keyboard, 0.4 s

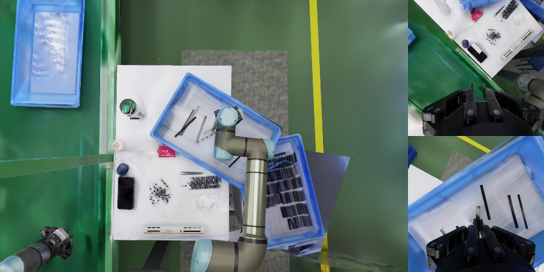R 85 1223 104, 0 100 -1, 44 0 -90, 10. L -514 974 -336, -1 100 0, 69 0 -72, 23. Camera 1323, 0 100 4, 100 0 0

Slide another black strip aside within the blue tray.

R> s1 x5 L> x1
